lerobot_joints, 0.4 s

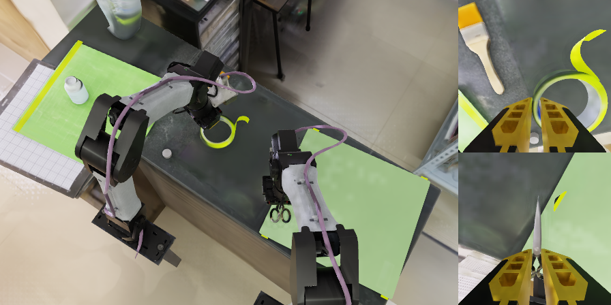R joints 34 104 67 -54 1 2, 259 -56 51, -1 -2 -100, 53 -85 1, 13. L joints 1 102 66 -43 5 20, 353 219 60, 18 -9 -98, -35 -94 2, 11. Camera -19 -69 1009, 31 18 -93, 51 -86 0
{"right_j1.pos": 34.1, "right_j2.pos": 104.0, "right_j3.pos": 67.0, "right_j4.pos": -53.9, "right_j5.pos": 0.6, "right_j6.pos": 2.2, "right_grip.pos": 13, "left_j1.pos": 0.6, "left_j2.pos": 102.3, "left_j3.pos": 66.2, "left_j4.pos": -43.3, "left_j5.pos": 5.0, "left_j6.pos": 20.3, "left_grip.pos": 11}

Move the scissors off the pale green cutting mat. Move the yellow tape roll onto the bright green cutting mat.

{"right_j1.pos": 41.5, "right_j2.pos": 110.9, "right_j3.pos": 77.2, "right_j4.pos": -56.7, "right_j5.pos": 0.3, "right_j6.pos": 17.1, "right_grip.pos": 10, "left_j1.pos": 10.0, "left_j2.pos": 99.0, "left_j3.pos": 64.5, "left_j4.pos": -42.4, "left_j5.pos": 7.8, "left_j6.pos": 27.9, "left_grip.pos": 7}
